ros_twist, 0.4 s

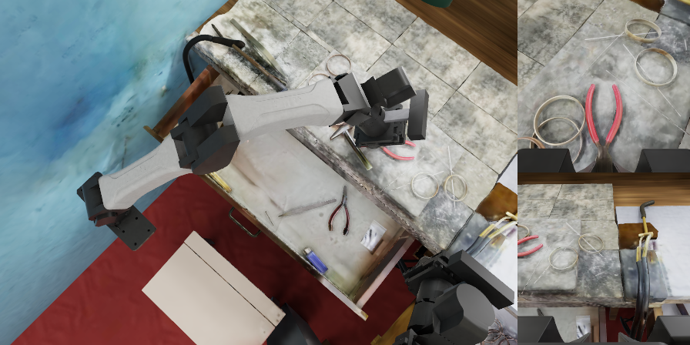R 360 -266 70, 82 1 -57, 1 -100 -1, 31. L 515 -23 20, 33 -55 -77, -85 -52 0, 16. Camera 149 -7 755, 18 17 -97, 68 -74 -1

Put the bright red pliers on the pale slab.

right_twist: {linear: {x: 0.000, y: 0.000, z: 0.000}, angular: {x: 0.00, y: 0.00, z: 0.00}}
right_gripper: {position: 0.031}
left_twist: {linear: {x: -0.001, y: 0.000, z: 0.002}, angular: {x: 0.00, y: 0.00, z: 0.00}}
left_gripper: {position: 0.005}
